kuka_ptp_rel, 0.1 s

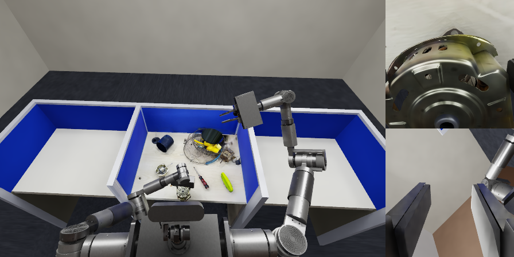R joints -1 58 57 -65 130 97 92, 462 -197 694, -16 95 -27, -65 -30 -69, 26. L joints -124 -110 157 -83 -24 112 -67, 404 6 79, 2 -1 -100, -16 -99 0, 78. Camera -124 -40 1292, 66 -2 -75, -3 -100 0

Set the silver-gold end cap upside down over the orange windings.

R: GRIP(25.3)
L: PTP_REL {A1 0.06, A2 0.05, A3 0.04, A4 0.09, A5 0.04, A6 -0.15, A7 0.04}
L: GRIP(36.9)
